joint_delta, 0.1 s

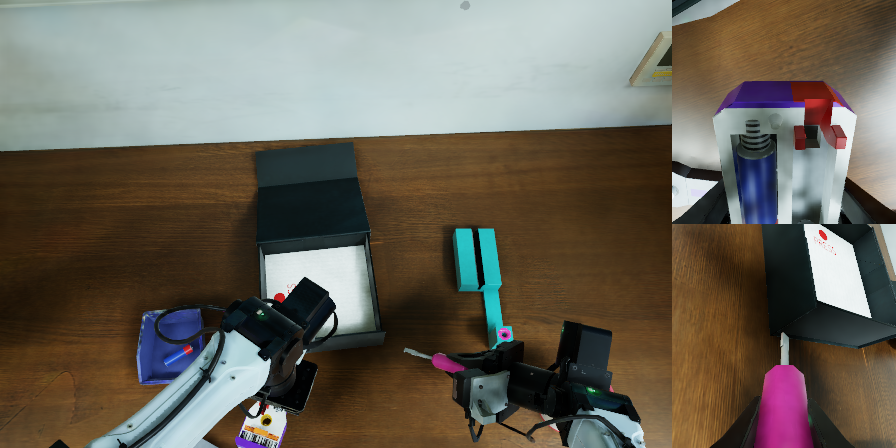R joints -16 74 30 -24 -55 -108, 258 -180 112, 43 73 -53, 81 -5 59, 21. L joints -37 96 71 -68 -1 -17, 229 86 111, -6 5 -100, -34 -94 -3, 44. Camera 60 -7 941, 47 0 -88, -3 -100 -1

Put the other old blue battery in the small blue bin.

R500500500500500500486 L518475523486507238489
